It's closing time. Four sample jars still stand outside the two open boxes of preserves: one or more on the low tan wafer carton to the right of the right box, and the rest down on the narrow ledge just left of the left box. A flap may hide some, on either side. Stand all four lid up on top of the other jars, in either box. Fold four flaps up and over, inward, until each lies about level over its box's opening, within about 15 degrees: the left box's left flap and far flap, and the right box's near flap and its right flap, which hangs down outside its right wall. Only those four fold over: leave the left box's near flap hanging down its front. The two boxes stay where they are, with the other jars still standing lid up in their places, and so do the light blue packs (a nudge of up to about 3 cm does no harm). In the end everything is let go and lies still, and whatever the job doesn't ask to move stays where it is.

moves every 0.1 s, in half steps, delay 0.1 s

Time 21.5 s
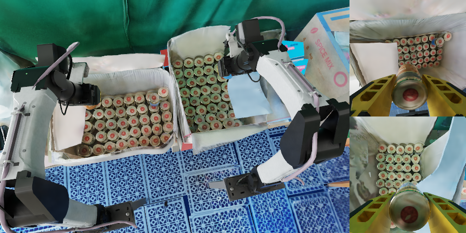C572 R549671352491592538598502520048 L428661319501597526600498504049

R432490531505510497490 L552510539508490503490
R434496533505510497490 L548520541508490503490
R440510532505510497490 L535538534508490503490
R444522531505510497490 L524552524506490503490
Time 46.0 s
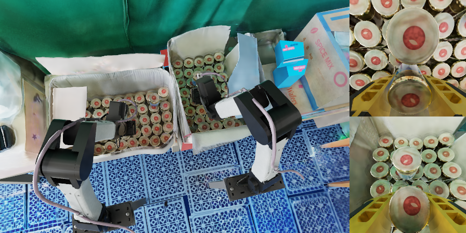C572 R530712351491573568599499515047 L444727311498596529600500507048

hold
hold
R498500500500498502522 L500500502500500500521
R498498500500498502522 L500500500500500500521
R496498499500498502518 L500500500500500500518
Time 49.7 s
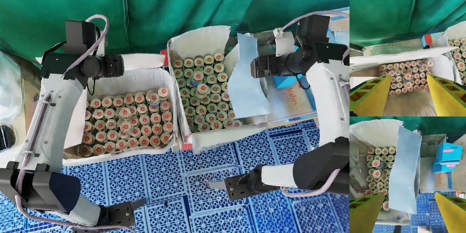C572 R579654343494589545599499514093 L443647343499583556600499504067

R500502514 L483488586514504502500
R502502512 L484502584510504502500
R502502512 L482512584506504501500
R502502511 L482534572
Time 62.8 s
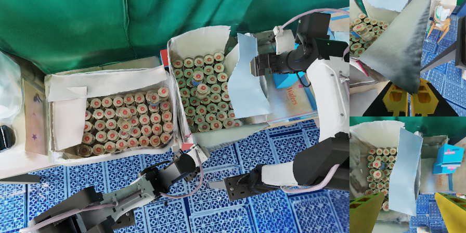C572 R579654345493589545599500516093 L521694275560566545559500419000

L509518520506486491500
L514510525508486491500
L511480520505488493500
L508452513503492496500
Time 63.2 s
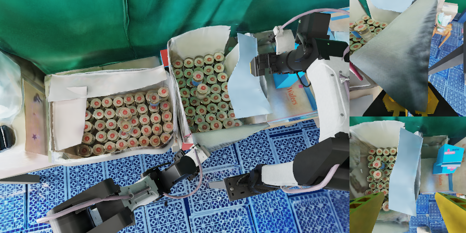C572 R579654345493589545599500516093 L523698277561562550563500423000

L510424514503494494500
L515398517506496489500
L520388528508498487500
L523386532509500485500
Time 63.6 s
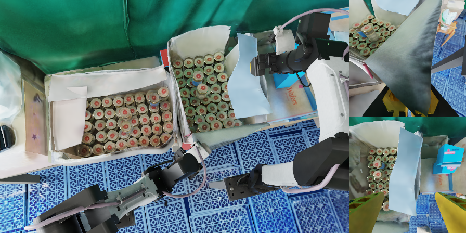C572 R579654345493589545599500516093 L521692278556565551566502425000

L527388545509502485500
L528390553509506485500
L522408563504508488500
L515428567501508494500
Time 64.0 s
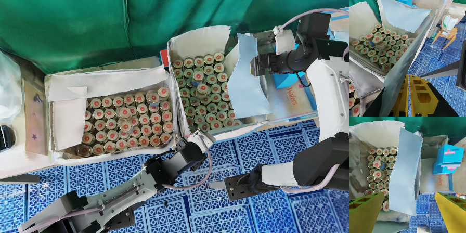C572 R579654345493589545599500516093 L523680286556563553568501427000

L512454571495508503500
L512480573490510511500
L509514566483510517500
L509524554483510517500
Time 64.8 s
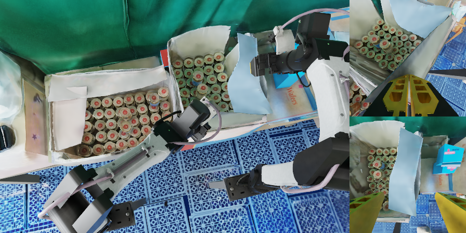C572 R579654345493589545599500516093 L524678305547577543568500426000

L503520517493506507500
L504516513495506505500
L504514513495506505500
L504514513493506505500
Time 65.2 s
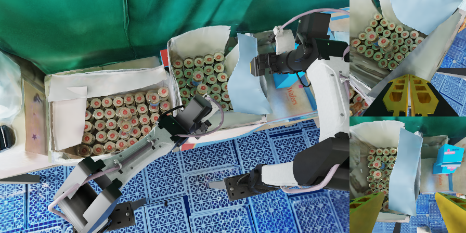C572 R579654345493589545599500516093 L525681307544581540567500426000

L504516513493504505500
L504516513493504505500
L503510509496504501500
L503506507
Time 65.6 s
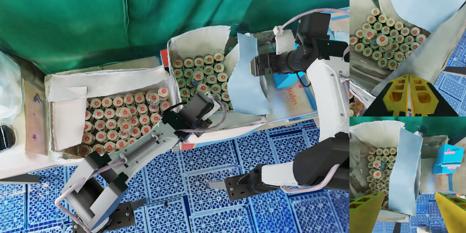C572 R579654345493589545599500516093 L525683309541583537567501426000

L501502504
L504502503
L504502503
L504502503
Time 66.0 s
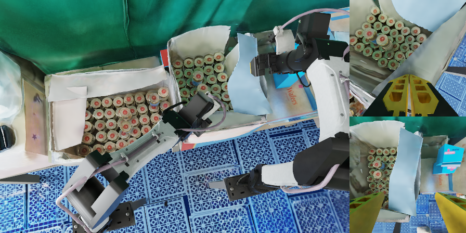C572 R579654345493589545599500516094 L525684309541584537567501426000

L504502503
hold
hold
hold
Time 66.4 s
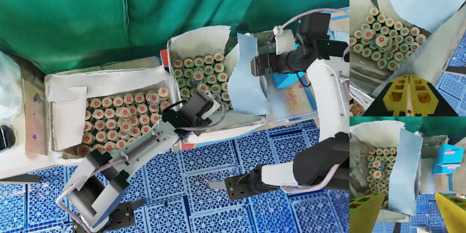C572 R579654345493589545599500516094 L525684309542583536566500425000

hold
hold
L496462499
L490424498
L472406499502496500540
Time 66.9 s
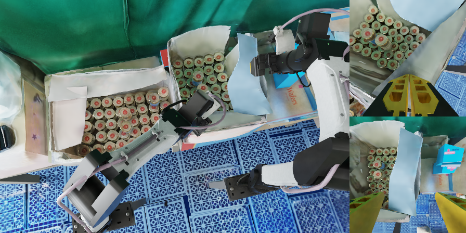C572 R579654345493589545599500516094 L524683309540585534566499425000

L457398501507492495540
L440400498507488493540
L430406496509488493540
L421420489507486497540
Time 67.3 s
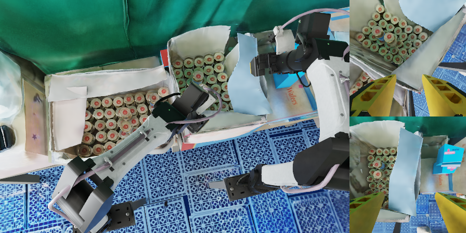C572 R579654345493589545599500516094 L517673309538586535569499427058

L416440480502488500526
L413454475500488502511
L413458475500488502500
L413458473500488502500
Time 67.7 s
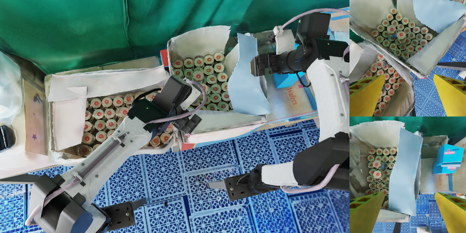C572 R579654345493589545599500516094 L505664309535586538574499433093

L413456473500488500500
L415456474500488500500
L415458474500490502500
L418460472500490502500
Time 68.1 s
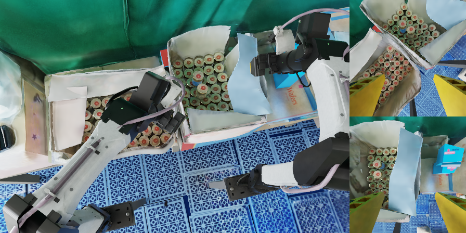C572 R579654345493589545599500516094 L491658308531587539580499439093

L423464473500492502500
L445470475
L455474476502496500500
L461474477
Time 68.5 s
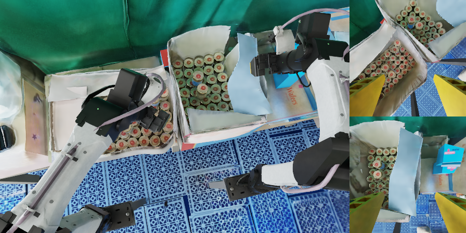C572 R579654345493589545599500516094 L480654307527588539583500444093

L461474477502496498500
L465472478
L473474479504498499500
L477478480
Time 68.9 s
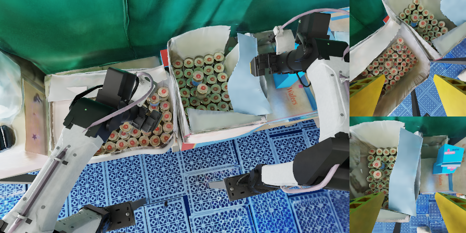C572 R579654345493589545599500516094 L474652306526588539584499446093

L481478481502498500500
L479478480
L480474485
L482470487507498497500
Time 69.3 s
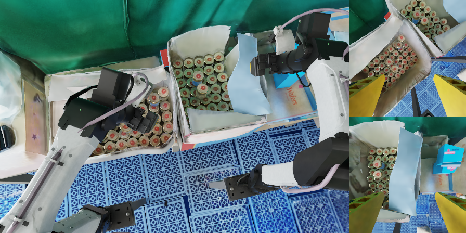C572 R579654345493589545599500516094 L471652305524589538585499447093

L488468486509498497500
L494468487509500497500
L496472487507500497500
L496474487507500497500
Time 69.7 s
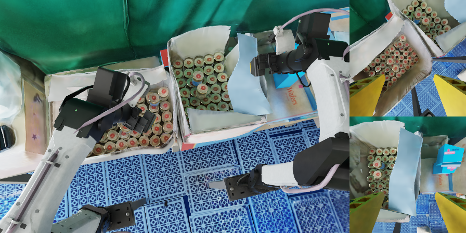C572 R579654345493589545599500516094 L470651305524589538585499448093

L496474487507500497500
L496474487506500499500
L496480489
L499488496
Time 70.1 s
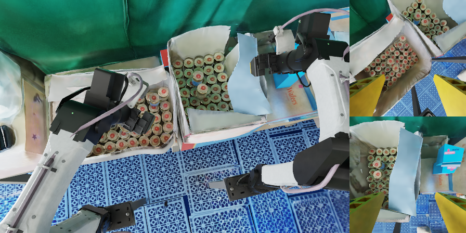C572 R579654345493589545599500516094 L470649303525588540585499448093

L500496500
hold
hold
hold
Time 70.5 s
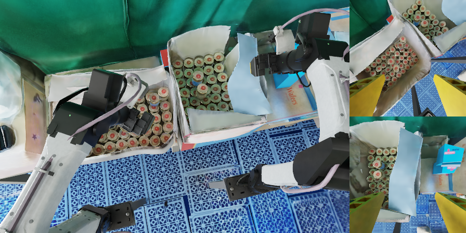C572 R579654345493589545599500516094 L470648303525588540585500448093

hold
hold
hold
hold
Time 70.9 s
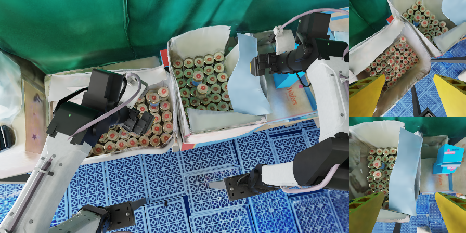C572 R579654345493589545599500516094 L470648303525588541585500448093

hold
hold
hold
hold
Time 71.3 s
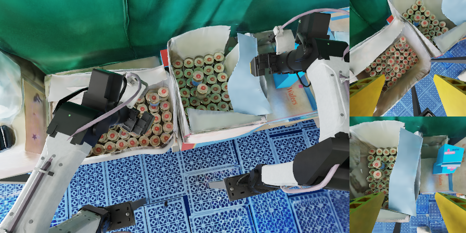C572 R579654345493589545599500516094 L470648303525588541585500448093

hold
hold
hold
hold
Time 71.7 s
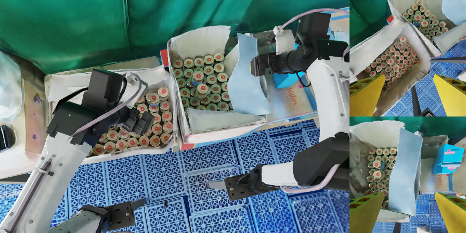C572 R579654345493589545599500516094 L470648303525588541585500448093

done
